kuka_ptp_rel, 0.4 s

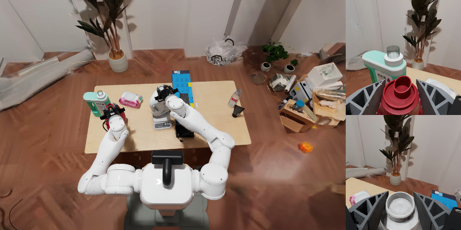R joints -35 -67 35 -100 71 39 -41, 598 48 337, 86 39 -34, 43 -90 5, 41. L joints 89 -47 -86 -126 -67 33 66, 490 370 286, 84 44 -33, 46 -89 -1, 42. Camera -179 -6 1351, 50 -2 -87, 0 -100 2

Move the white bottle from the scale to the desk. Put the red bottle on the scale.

R: PTP_REL {A1 0.18, A2 0.11, A3 -0.23, A4 0.00, A5 0.24, A6 -0.12, A7 -0.03}
R: GRIP(0.0)
L: PTP_REL {A1 0.13, A2 -0.02, A3 -0.21, A4 -0.07, A5 -0.13, A6 0.15, A7 -0.06}
L: GRIP(0.0)
